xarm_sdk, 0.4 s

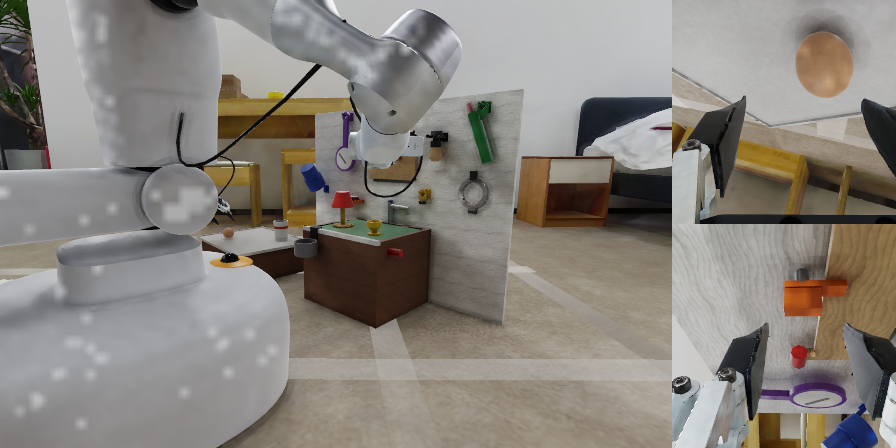R 591 -48 468, 82 57 0, 0 0 -100, 41. L 351 616 192, 63 28 -72, -64 71 -28, 66. Camera -212 -768 448, 62 76 -18, 77 -63 0
right.set_servo_cartesian([591.5, -48.4, 468.3, -90.1, -0.2, -55.1])
right.set_gripper_position(364)
left.set_servo_cartesian([350.6, 616.1, 191.7, -158.9, 39.3, -124.3])
left.set_gripper_position(585)

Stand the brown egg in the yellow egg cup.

right.set_servo_cartesian([591.5, -48.4, 468.5, -90.1, -0.1, -55.1])
right.set_gripper_position(374)
left.set_servo_cartesian([339.5, 616.6, 183.1, -160.5, 38.9, -124.5])
left.set_gripper_position(583)
